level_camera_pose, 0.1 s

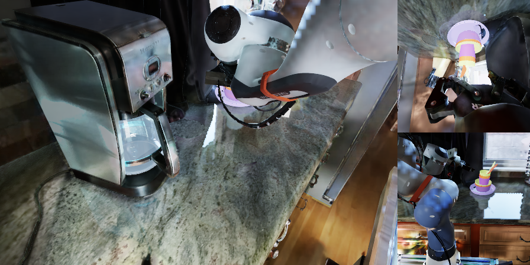R 132 245 734, 26 48 84, -95 -2 30, 88. Camera 422, 1 60 80, 100 -1 0
R533561433526548584405498530088

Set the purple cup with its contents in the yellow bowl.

R535563433526552581405500531088
